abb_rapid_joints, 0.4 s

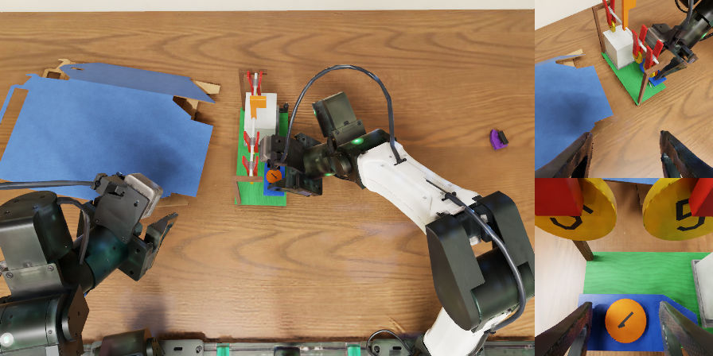R joints 25 109 68 -24 -40 -54, 333 22 76, 2 72 -70, 100 -3 -1, 49. L joints 8 44 59 -62 33 31, 212 192 272, 65 -44 -62, -56 -83 0, 50. Camera 53 36 883, 32 0 -95, 0 -100 0
T_ROB_R: MoveAbsJ [25.4,108.7,67.7,-23.5,-39.9,-54.3], vmax, fine, tool0;
T_ROB_R: g_MoveTo 49.3;
T_ROB_L: MoveAbsJ [8.1,43.6,59.2,-62.0,33.1,30.5], vmax, fine, tool0;
T_ROB_L: g_MoveTo 49.9;

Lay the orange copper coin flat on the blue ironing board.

T_ROB_R: MoveAbsJ [21.2,104.5,68.7,-32.1,-41.6,-59.5], vmax, fine, tool0;
T_ROB_R: g_MoveTo 50.2;
T_ROB_L: MoveAbsJ [8.0,43.2,58.4,-61.9,33.6,30.7], vmax, fine, tool0;
T_ROB_L: g_MoveTo 49.6;
